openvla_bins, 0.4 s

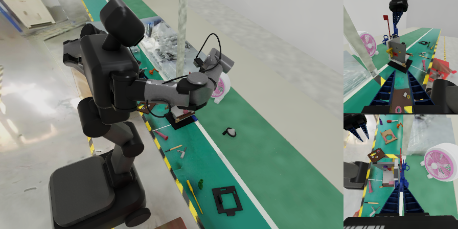R 149 -168 1256, -27 28 92, 86 -35 36, 8. L -148 -198 1400, 84 54 -11, -48 62 -62, 30. Camera 1081, 1 -69 -73

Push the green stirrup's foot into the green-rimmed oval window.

123 131 131 129 129 128 0 128 128 128 128 128 128 77
